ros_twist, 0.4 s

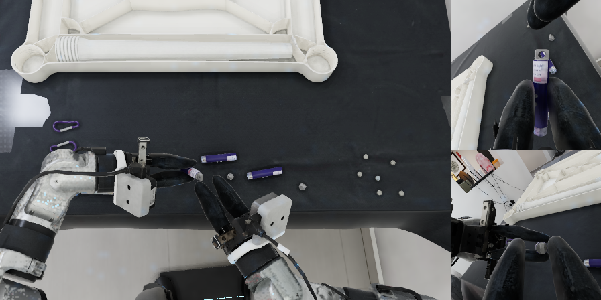R 252 -13 146, 89 44 -10, 33 -78 -53, 19. L 285 19 112, 1 -94 -35, -81 20 -55, 12. Camera 149 -8 719, 26 -5 -96, -11 -99 3

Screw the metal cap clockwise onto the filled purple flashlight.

right_twist: {linear: {x: -0.006, y: -0.005, z: 0.006}, angular: {x: 0.00, y: 0.00, z: 0.00}}
right_gripper: {position: 0.019}
left_twist: {linear: {x: -0.001, y: -0.001, z: 0.001}, angular: {x: 0.00, y: -0.01, z: 0.00}}
left_gripper: {position: 0.000}
